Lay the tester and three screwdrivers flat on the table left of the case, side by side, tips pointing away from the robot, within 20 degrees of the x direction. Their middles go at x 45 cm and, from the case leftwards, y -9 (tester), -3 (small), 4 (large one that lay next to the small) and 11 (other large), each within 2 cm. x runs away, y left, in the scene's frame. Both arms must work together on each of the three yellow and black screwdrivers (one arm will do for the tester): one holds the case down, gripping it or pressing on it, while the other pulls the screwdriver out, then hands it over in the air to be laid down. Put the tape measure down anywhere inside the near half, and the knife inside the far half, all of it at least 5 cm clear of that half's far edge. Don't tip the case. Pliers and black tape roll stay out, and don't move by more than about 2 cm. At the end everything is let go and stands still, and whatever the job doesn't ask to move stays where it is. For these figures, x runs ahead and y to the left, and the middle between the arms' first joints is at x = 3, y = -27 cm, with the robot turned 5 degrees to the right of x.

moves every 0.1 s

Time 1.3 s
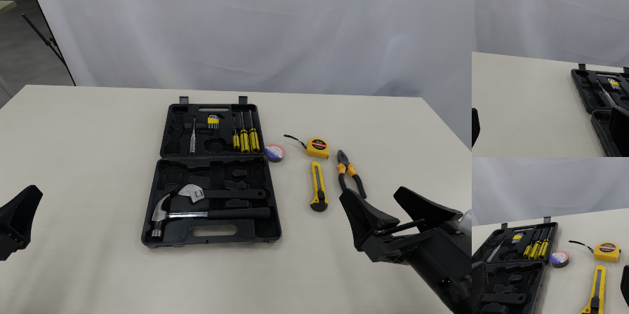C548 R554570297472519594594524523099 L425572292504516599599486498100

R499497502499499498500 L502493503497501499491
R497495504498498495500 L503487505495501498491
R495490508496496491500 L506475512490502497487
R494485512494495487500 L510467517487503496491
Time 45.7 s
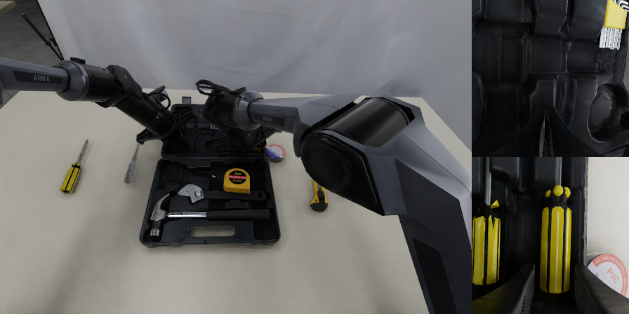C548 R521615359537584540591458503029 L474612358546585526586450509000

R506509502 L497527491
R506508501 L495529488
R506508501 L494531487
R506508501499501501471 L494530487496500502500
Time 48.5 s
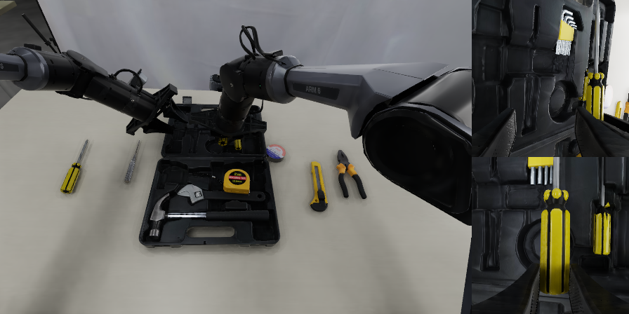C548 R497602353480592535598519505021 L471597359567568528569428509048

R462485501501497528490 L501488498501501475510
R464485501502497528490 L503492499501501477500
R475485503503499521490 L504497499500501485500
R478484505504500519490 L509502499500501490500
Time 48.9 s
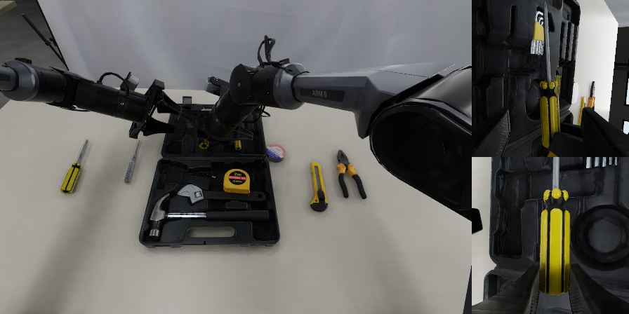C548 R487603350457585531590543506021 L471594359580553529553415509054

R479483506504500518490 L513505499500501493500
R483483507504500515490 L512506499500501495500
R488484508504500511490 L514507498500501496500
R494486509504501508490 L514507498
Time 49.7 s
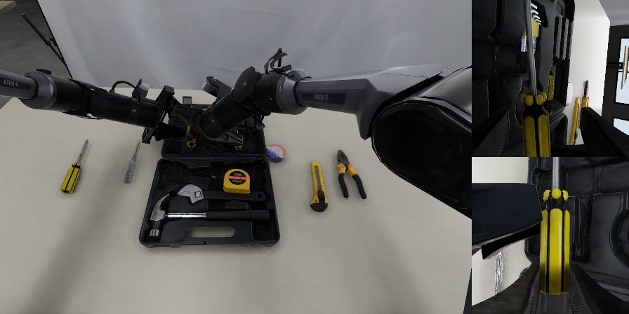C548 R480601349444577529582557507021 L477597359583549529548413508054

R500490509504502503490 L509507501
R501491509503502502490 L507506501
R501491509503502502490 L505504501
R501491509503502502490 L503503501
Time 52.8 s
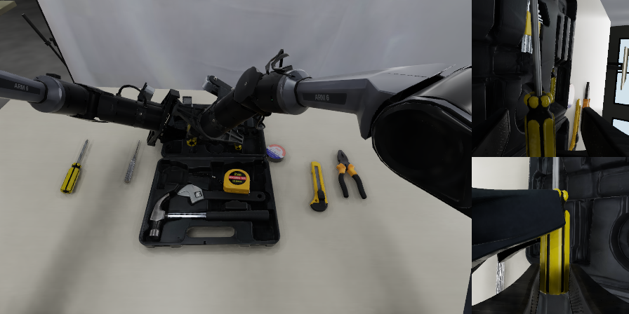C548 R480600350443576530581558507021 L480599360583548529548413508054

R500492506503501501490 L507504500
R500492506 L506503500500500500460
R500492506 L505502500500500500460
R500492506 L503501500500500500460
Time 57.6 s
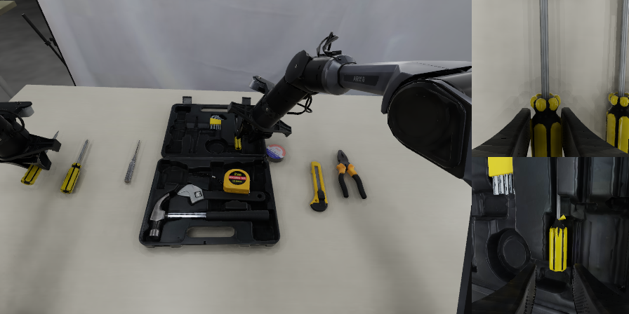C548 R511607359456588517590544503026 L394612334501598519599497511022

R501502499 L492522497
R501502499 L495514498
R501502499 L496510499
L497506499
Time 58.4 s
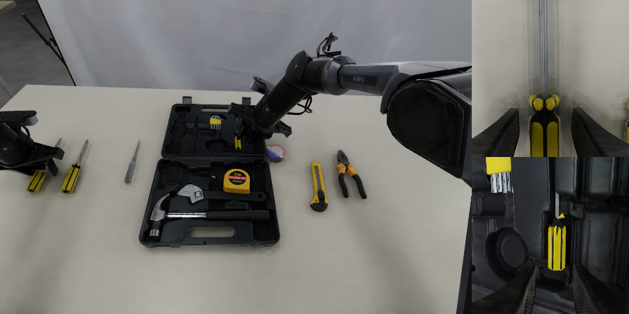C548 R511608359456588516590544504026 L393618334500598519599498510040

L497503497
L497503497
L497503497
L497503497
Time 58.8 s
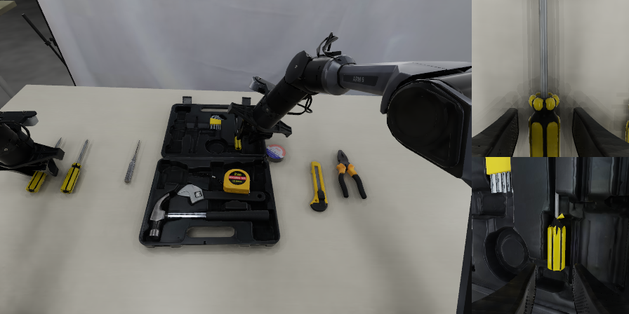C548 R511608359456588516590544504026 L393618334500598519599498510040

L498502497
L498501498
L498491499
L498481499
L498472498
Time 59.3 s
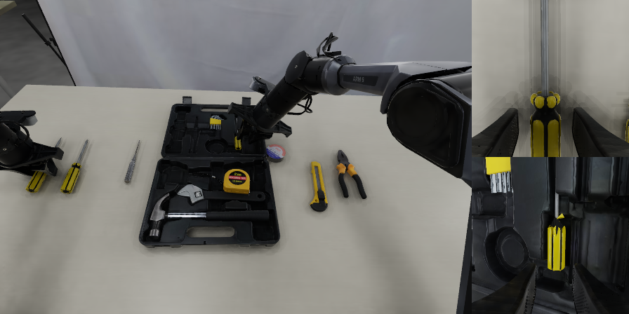C548 R511608359456588516590544504026 L393616334499598520599498511040

L498466499
L498468500
L498473500
L498477499
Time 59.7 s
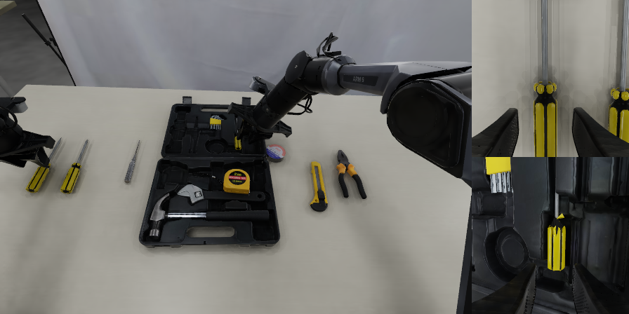C548 R511608359456588516590544504026 L392608333500598519599498511040

L499482499
L499484499
L499485500
L498485500
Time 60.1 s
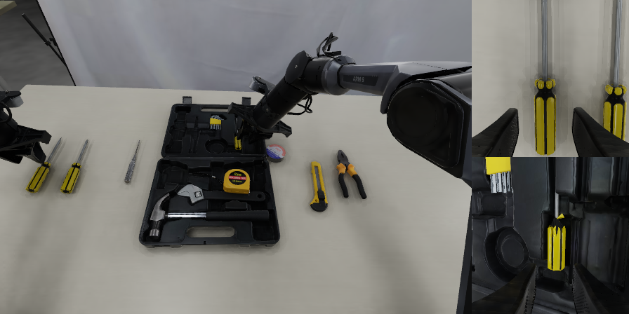C548 R511608359456588516590544504026 L392605333500598519599498511040

L498484500
L498484500
L499486500
L499489499
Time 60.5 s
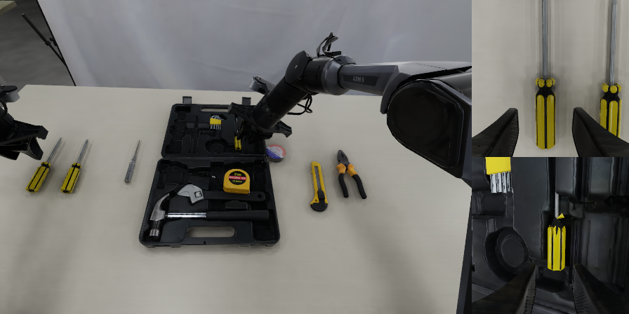C548 R511608359456588516590544504026 L392602334500598519599498511040

L499492499
L498493499
L498494499
L499494500
L499493500
L499494499
L498494499
L498493500
L499494500
L499493500
L499494500
L498494499
L498494500
L498494500
L499493500
L499493500
L499494500
L498494500
L498494500
L498494499
L498494500
L499494500
L499494500
L499494500
R500501500 L506494502500500499494
L515494504501500497494
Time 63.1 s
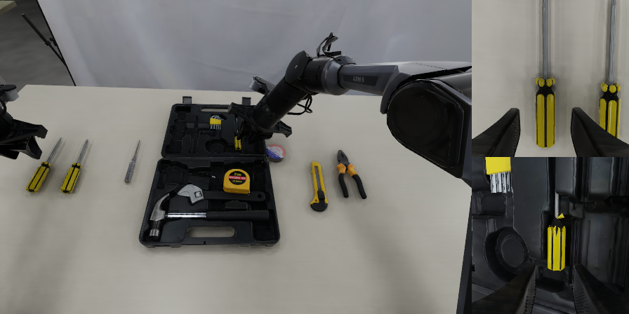C548 R511608359456588516590544504026 L393602334500598519599498511036

R499503500500499500495 L528494508501500495491
R499504500500499500495 L539495511501500493494
R499504501 L544495513502500491500
R499503501 L545496513502500491494
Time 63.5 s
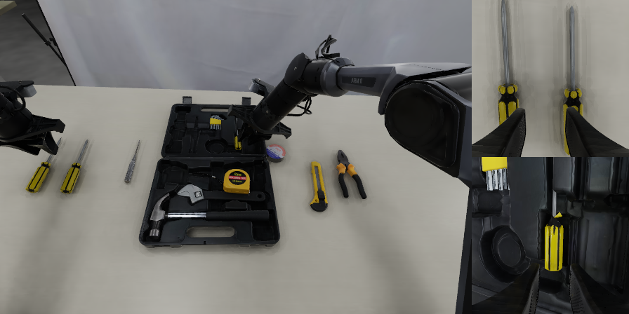C548 R511609359456589515590544505022 L403601337506598520599492510028

R498502501 L546497513501499491494
R498501501 L547498514501499490500
R498500502 L536499511501499492500
R498500502 L536501510500500492493
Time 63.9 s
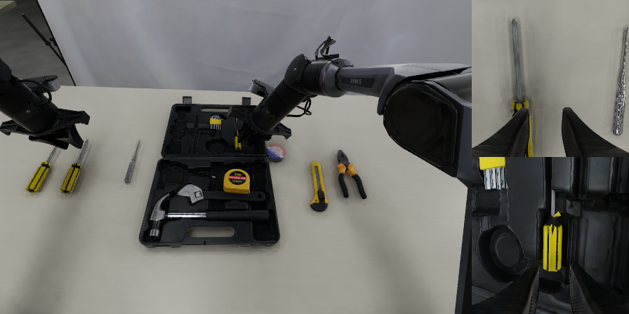C548 R511610359456589515590543505022 L416600341514597522598484510022

R498501502 L539501511500500492493
R497500502 L545501513501500491500
R497500502 L536500510501499493500
R497500502 L536500511501499493494
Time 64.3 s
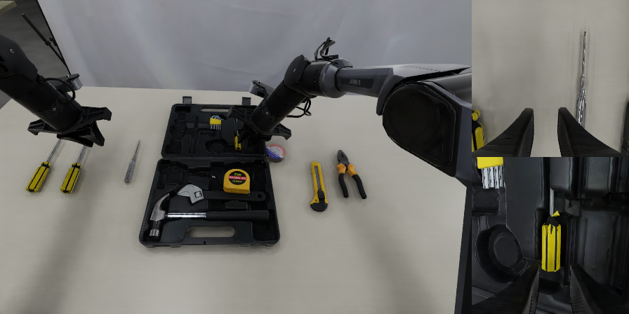C548 R511610359456589515590543505022 L428600344521595522597477510016

R497500502 L538500514501499492494
R497500502 L544500516502499491500
R497500502 L535500513501499493500
R496500502 L535499513502499493500
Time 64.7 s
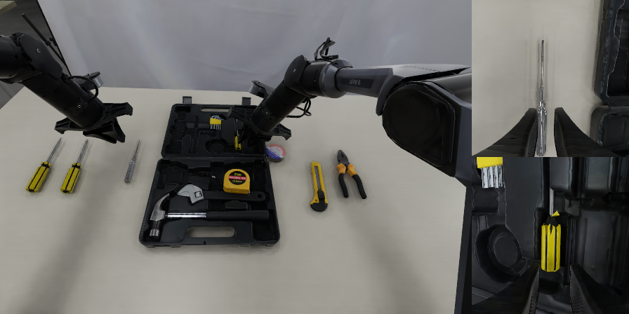C548 R511610359456589515590543505022 L439600347528593523595470510012

R496500502 L538499514502499492500
R496501502 L544499515502499491500
R496500502 L536500512501499492500
R496501502 L536500512501499492488
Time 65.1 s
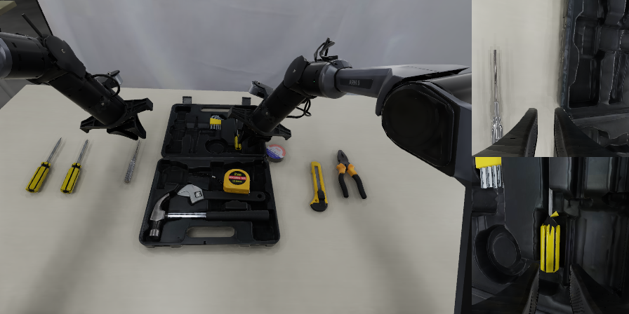C548 R511610359457589515590543505022 L450600351535591524592462509006

R495501502 L539499514501499492488
R495502501 L544499515502500491500
R495501501 L535499512502500493500
R494503501 L535505511501499494500
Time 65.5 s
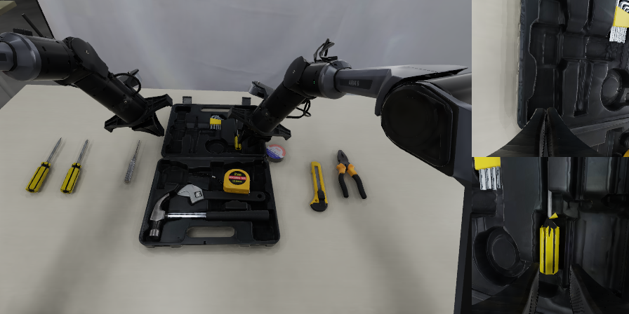C548 R511611359457589515590543505022 L462601355541588525589456509000

R493506500 L537509513501499494500
R492507500 L535510512501499494500
R491509500 L531518510501499495500
R490511499 L526525509501499497500
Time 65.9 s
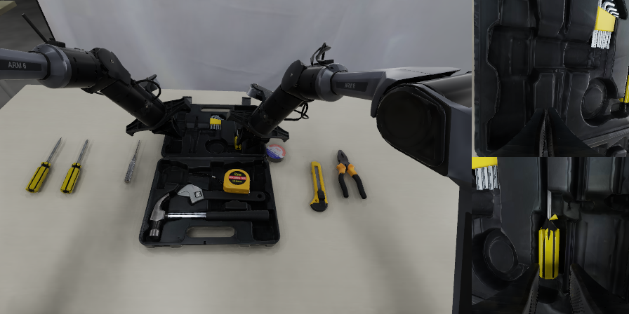C548 R510613359457589515590543505022 L471606358545586525587452510000

R489512499 L517528506
R489512499 L510528502
R490510500 L503526496
R492510500 L499526491
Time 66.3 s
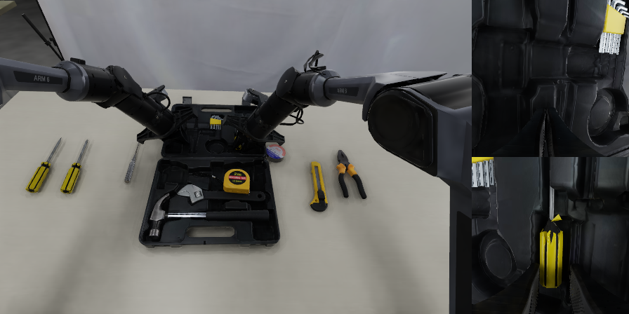C548 R508616359456589515590543505022 L474612359546584528586450509000

R494507499 L497528488
R494506499 L496531485
R494505499500500501478 L496530485496501501500
R494505499500500501478 L496530485495501502500
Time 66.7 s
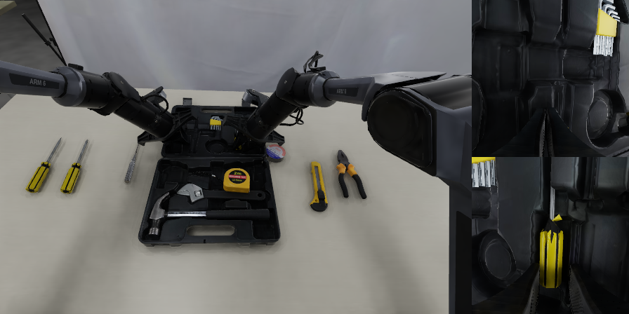C548 R509616359456589515590543505021 L474612359548582532585447507000

R494505499500500501479 L496529485494501502500
R494505499500500501479 L496529484493501503500
R494505499500500501479 L495530484493501503500
R494504499 L495530485493501503500
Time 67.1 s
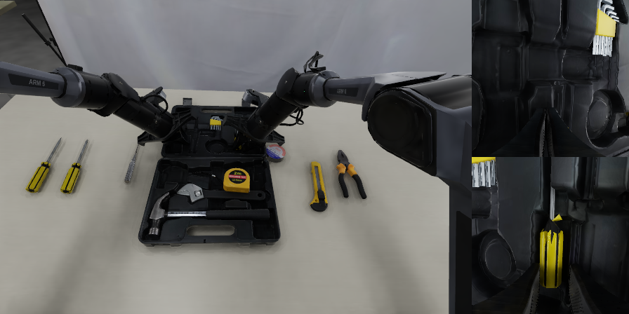C548 R509616359456589515590544505021 L474612359548581533585447507000

R495492501 L496529484493501503500
R496482503 L496529484493501503500
R496468503 L496529484493501503500
R495454504 L496529484493501503500
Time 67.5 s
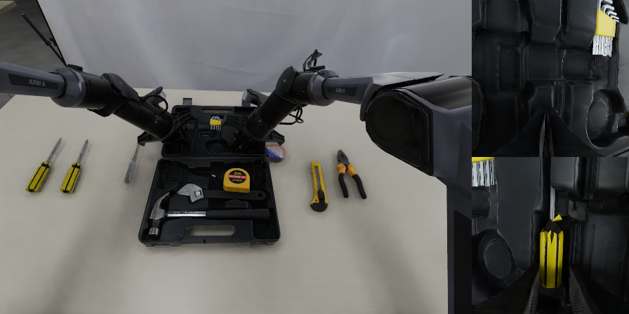C548 R508615359457589513590543505018 L474612359548581533584447507000

R495450505 L495529485493501503500
R495451505503501502485 L495530484493501503500
R494451506505500503485 L495531485493501503500
R490466503504500505485 L495524486493501503500
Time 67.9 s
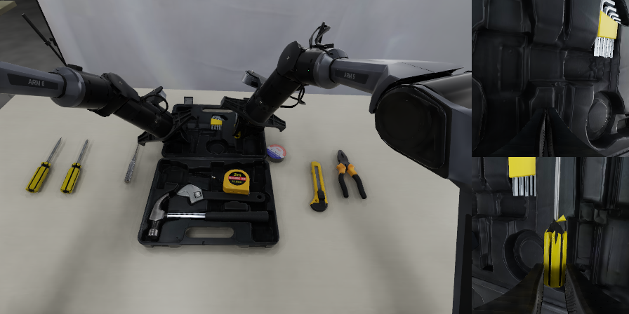C548 R507605360456589514590544505015 L475612359549581533584447506000

R487482498502500506490 L494516487492501503500
R481489495501500508490 L494502490492501503500
R477490493501499510490 L493489493493501503500
R477490495501500510490 L495481495494502503500
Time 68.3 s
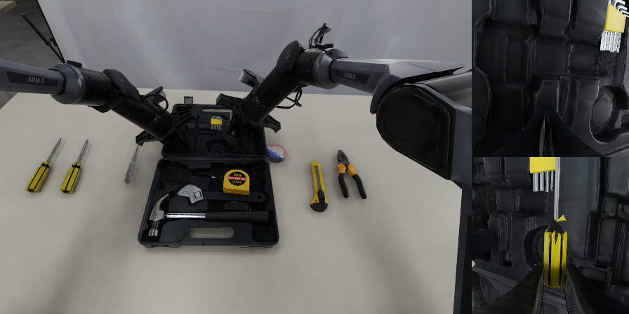C548 R502603358449585512586551504015 L474611358546584528586450509000

R474489494502500511490 L496468500497501498525
R471489494502500512490 L497456504500501494525
R469489493502499514490 L497456503501501488540
R467489493501499514490 L498461501500500482526
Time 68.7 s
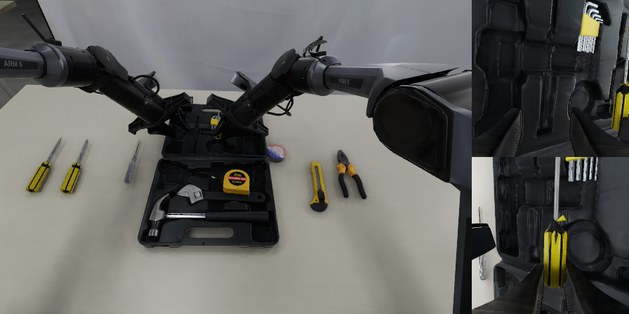C548 R494602355438578512579561505015 L472601358552581526582444510042

R468489493501499514490 L501469499500501479519
R468491492501499514490 L504474498500501478507
R470494492500499513490 L511486497500502483500
R474496493500500511490 L515496497500501488500
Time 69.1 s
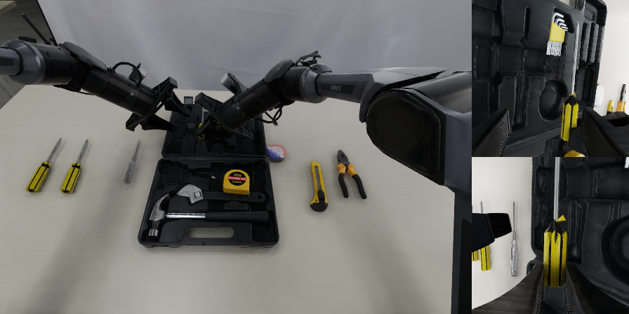C548 R484600353428568511569572506015 L472594359567569528569429510054

R482496495500500508490 L513500498500501494500
R489496497501501505490 L513506497500501497500
R493497499501501503490 L513509498
R495497500 L512510498
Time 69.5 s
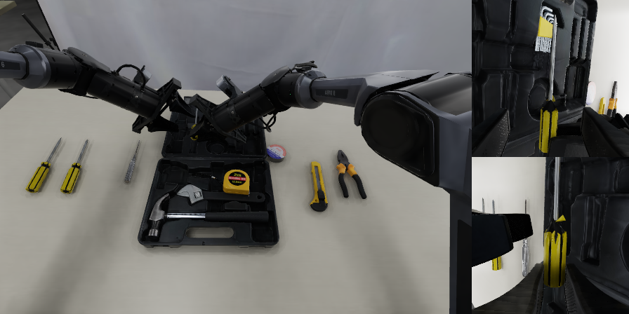C548 R481600352424564511565576505015 L476594359569567527567426510054

R495496500 L511510499
R496497499500500502490 L510509500
R496497499 L510508500
R497497499 L510508500
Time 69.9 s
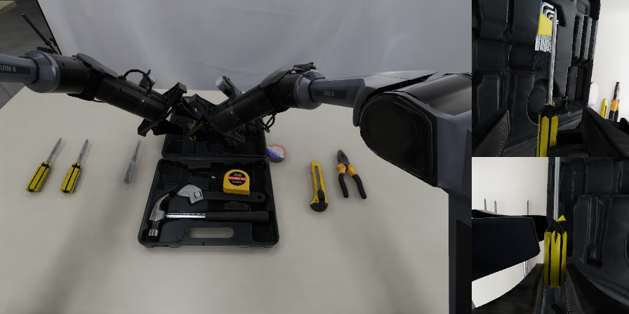C548 R480600352424563511564576505015 L478597359569567527567426510054

R498496500 L508506500
R498497500 L506505500
R498497500 L504503500
R498497500 L504502500
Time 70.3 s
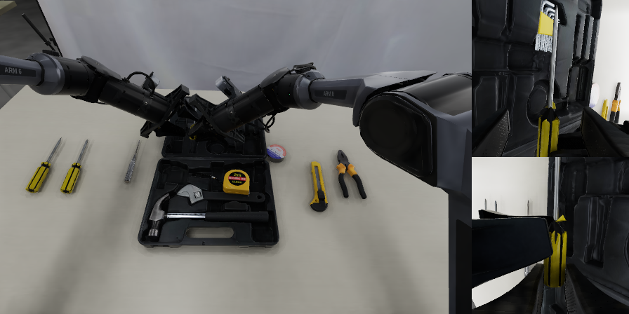C548 R480600352423563511564577505015 L479598359569567527567426510054

R498497500 L503502499
R499497500 L503502499
R499497500 L503501499
R499497500 L503502499
R499497500 L503502499
R499497500 L503502499
R499497500 L503502499
R499497500 L503502499
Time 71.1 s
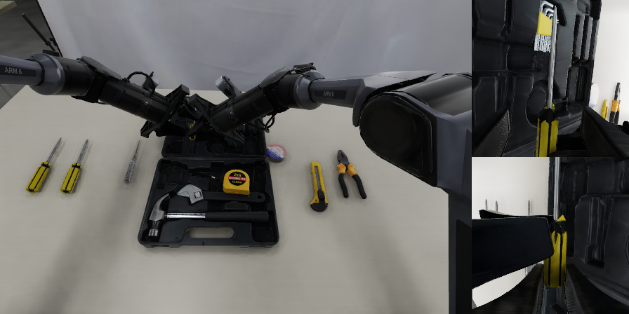C548 R480600352423563511564577505015 L479598359570567527567426509054

R499497500 L503502499
R499498500 L502502499
R499498500
R500498500
R500498500
R500498500
R500498500
R500498500
R500498500
hold
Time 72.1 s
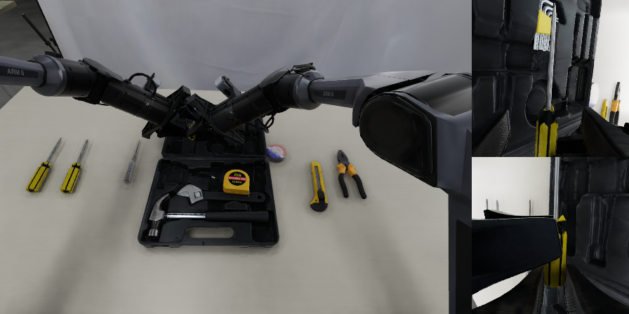C548 R479599352423563511564577505015 L480598359570566527567426509054

hold
hold
hold
hold
L500499500500500500460
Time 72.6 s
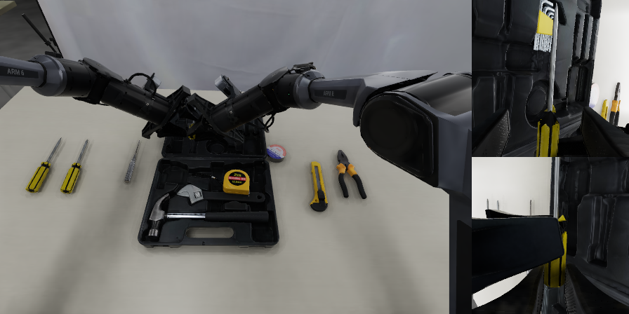C548 R479599352423563511564577505015 L480598359570566527567426510047

L500500500500500500460
L500500500500500500460
L500499500500500500480
L499500500500500500486
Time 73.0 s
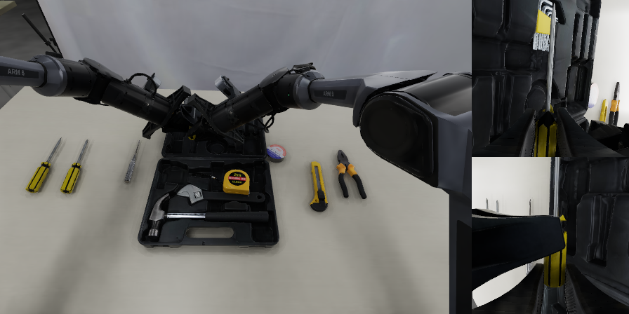C548 R479599351423563511564577505015 L480598359570566527566426510015

L499500500500500500486
L499500501500500500486
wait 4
R500499501500500500527
R500499501500500500527
R500499501500500500521
L499498501
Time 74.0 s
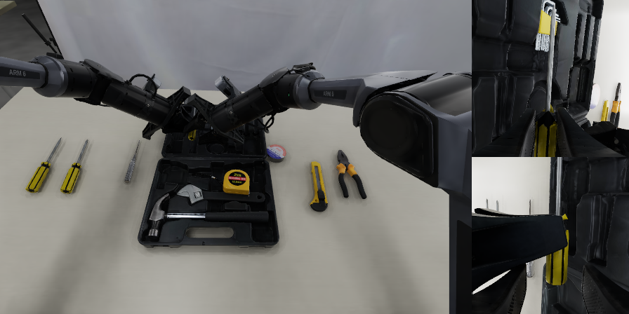C548 R479599351423563511564577505041 L480599359570566527567426510015

L500497500
L500497500
L500498500
R502499501 L499497500
R503498500 L499496499
R514493497501500498500 L492492498500501501490
R524489495501501496500 L486488497
R537490492501502491508 L477488492499501506490
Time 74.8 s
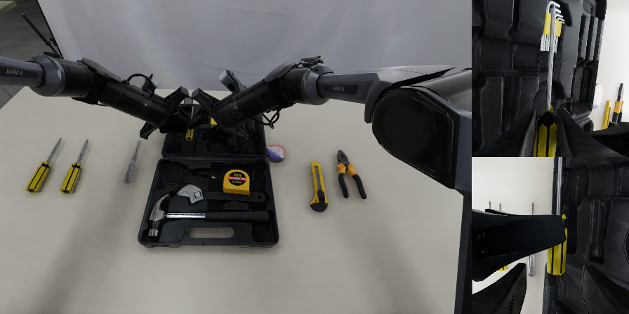C548 R483595352424564514565576506043 L477599359569568527568427510015

R544497488500503487508 L470487489500501510490
R539503486499503487500 L473490488499501510490
R540508485500503485505 L471496484498501513490
R542510485500504483505 L468501482498501516490
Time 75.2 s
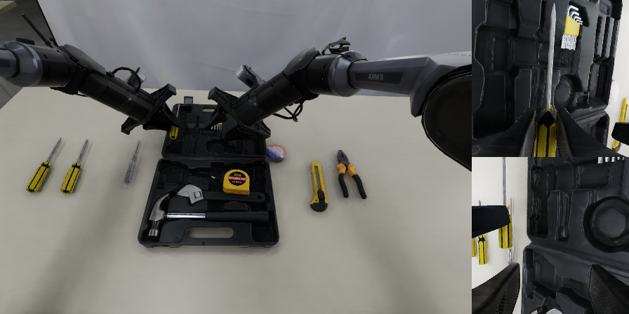C548 R496593348434573517575566505052 L468597356560576526576436510015

R538511487500504484500 L470502482498501515490
R541511488501505483500 L468502483498500517490
R543511487501505482500 L465503483498500518490
R540511487501504483500 L468502485499500516490
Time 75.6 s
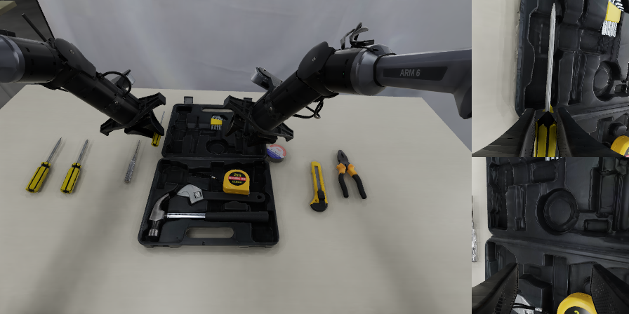C548 R508594345449583522586551503053 L459599351545586524587451510015

R542512487501504483505 L467503484499500516490
R544513487501504483505 L466503483499500517490
R542513487501504484500 L467502484498499517490
R543516487501504485500 L467502486499499517490
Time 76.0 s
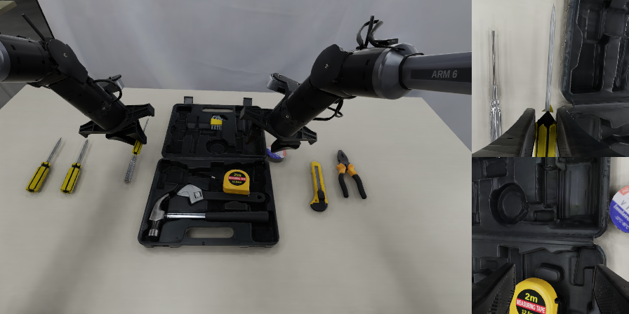C548 R519596342463589525592538501058 L450601347532592522593466510015

R544518487500504486500 L468502486499499516490
R546520486500504486500 L467502485499500517490
R533515489500503490500 L476500489499499512490
R533515489500503490500 L477501490500499511490
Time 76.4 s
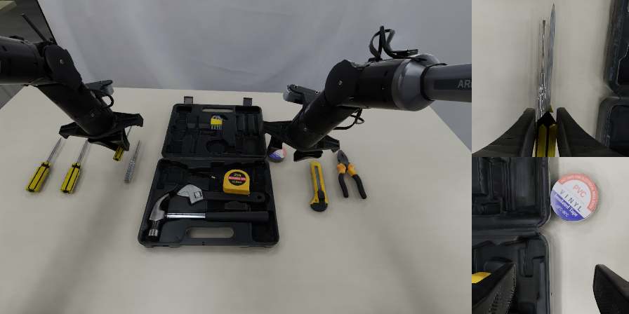C548 R532599339477593528597525498058 L441603343516597520598482510015

R536516488501503489500 L476504489500499511490
R543519486501503488500 L472506488500500513490
R535516489500502490500 L477504492501500510490
R534516489500502490500 L479509495501499508490
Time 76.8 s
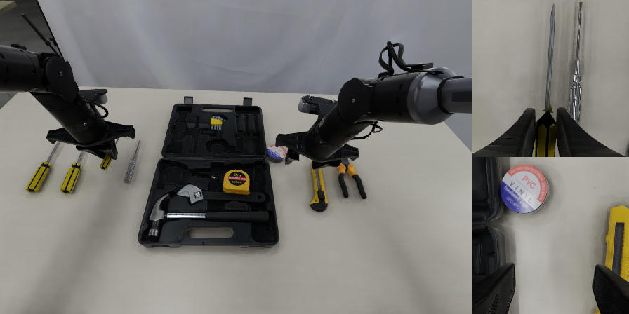C548 R544603336489595530599514495058 L434606338504598517599494510015

R537517488500502489500 L479517497502499506490
R538517487500502489500 L479520497502499505490
R532515488500502491500 L481524498501499504490
R525512490500501493500 L485527499
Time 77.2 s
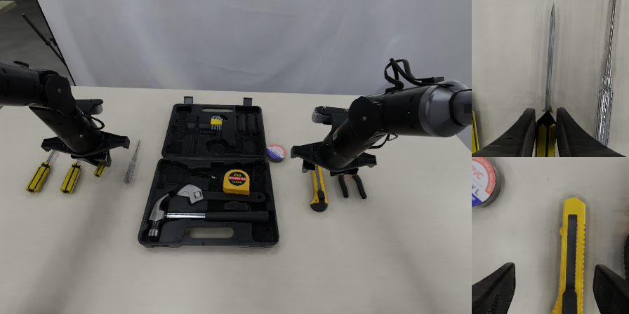C548 R555607334499595532600504492058 L428612337500598518599498511015

R516509492500501495500 L491524500
R509507494 L494519500
R505506495 L496512500
R503505495 L497507500
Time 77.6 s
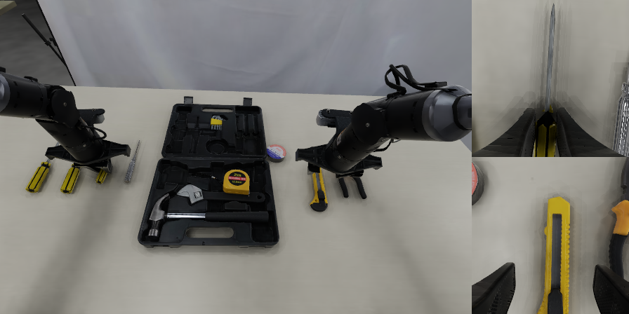C548 R557607334502594533600501491058 L427617337499598519599499511015

R502505494 L497504499
R502506494 L497504499
R502506494 L497504498500500501521
R502506494 L497504498500500501521
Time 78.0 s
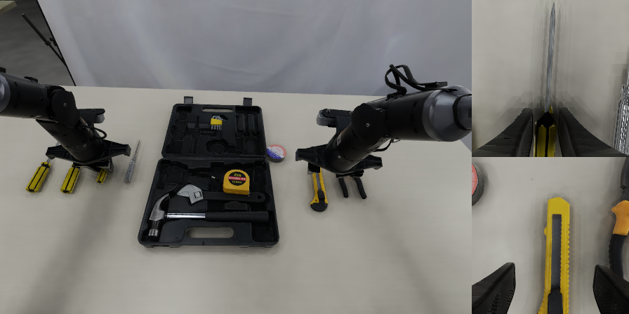C548 R557607334502594533600501491058 L427618338499598519599498511026

R502506494 L497504498500500501516
R502506494 L497503498
R502505495 L497503498
R501503498 L497502498
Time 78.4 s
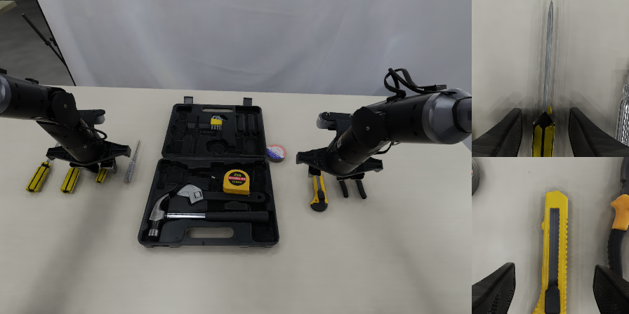C548 R558608332502595532600500491058 L427618338499598519599498511034

L497502498
L497501498
L497499498
L497486498
L497473498
L496460496500500501509
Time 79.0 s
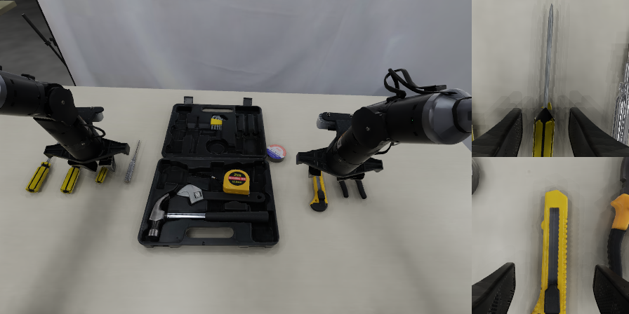C548 R558608332502595532600500492058 L427615337499598519599499511037

L495452494501500501509
L494452492502500501505
L492456484504500501512
L489460478506500501511
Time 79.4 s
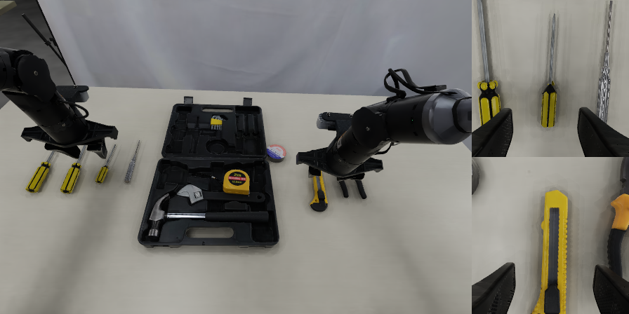C548 R558608332502595532600500492058 L426600335499597522599499510051

L487463473507499501506
L487469470506499501506
L488474472505500501506
L490480476504500501500
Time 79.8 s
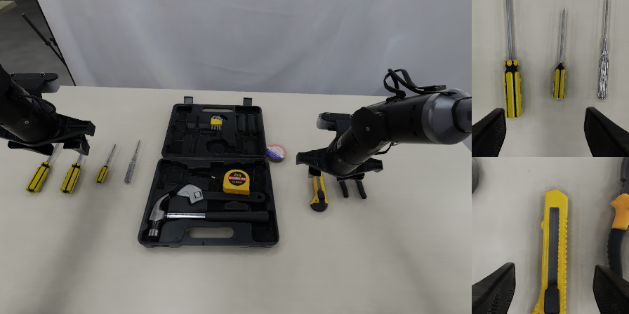C548 R558608332503595532600500492058 L422590327498595530599499510060

L491484480503500501500
L493487483503499500500
L494490486
L496492488502500500500
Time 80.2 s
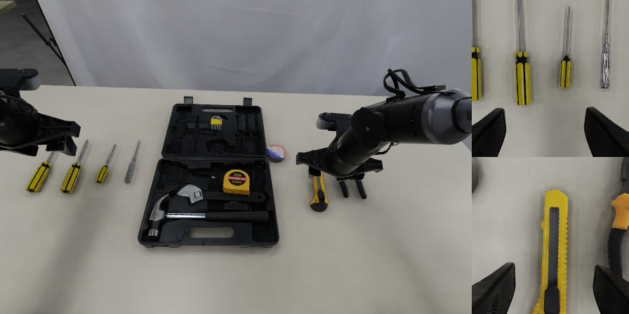C548 R558609332503595532600500492058 L421586323497594533599499510060

L497493489
L497493489
L496493489501499500500
L496494489
